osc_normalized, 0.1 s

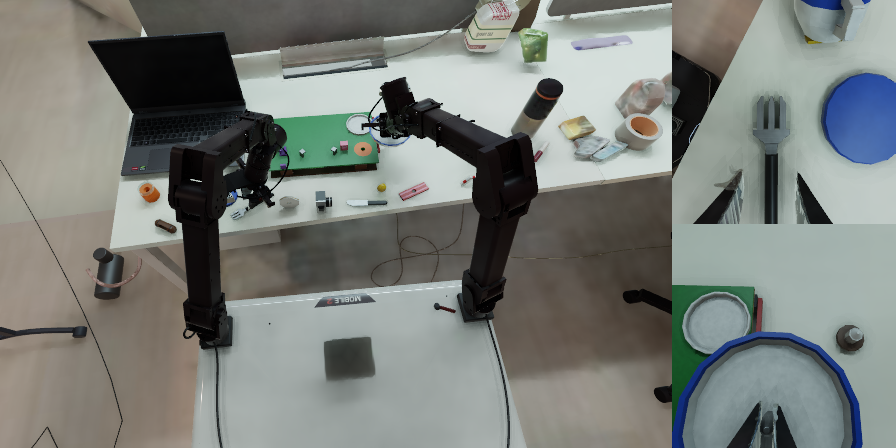R 478 -172 123, 64 -2 -77, -4 -100 0, 8. L 337 230 35, -18 38 -91, 87 49 3, 33. Camera -198 31 886, 46 -3 -89, -10 -100 -2

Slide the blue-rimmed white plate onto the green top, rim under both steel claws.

[0.021, 0.086, 0.007, -0.002, 0.000, 0.075, 1.00, 0.000, 0.000, 0.000, 0.000, 0.000, 0.000, 0.25]
